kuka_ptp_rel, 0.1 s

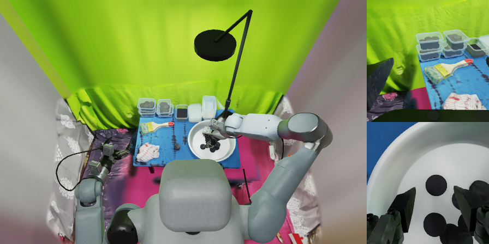R joints 56 54 -118 101 84 -18 -21, 476 -109 65, 13 40 -91, 95 -31 0, 48. L joints 99 -62 -73 -135 -39 34 25, 423 327 248, 93 -26 -26, -27 -96 -1, 101. Camera -104 22 1216, 54 -1 -84, -3 -100 -1

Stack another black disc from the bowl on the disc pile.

R: PTP_REL {A1 -0.16, A2 -0.16, A3 -0.20, A4 -0.18, A5 -0.31, A6 0.29, A7 -0.14}
